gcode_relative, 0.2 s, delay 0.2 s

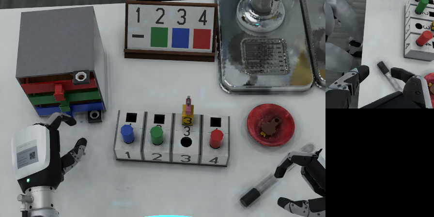R 218 -186 130, 2 69 -72, 99 6 9, 34, tips 11 108 170, 8 163 177, -1 112 105, -22 117 102, -41 128 102. L 351 196 66, 62 -57 -54, 79 43 45, 30, tips 14 110 163, 20 162 176, 17 111 102, 38 117 97, 57 126 94. Camera -18 -4 843, 48 3 -88, 2 -100 -3

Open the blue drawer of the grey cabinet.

T1 G91 G1 X0.0 Y0.0 Z0.0 A0.0 B0.0 C0.0 S37.2
T2 G91 G1 X0.5 Y0.8 Z-2.2 A7.3 B-1.2 C-3.8 S37.5
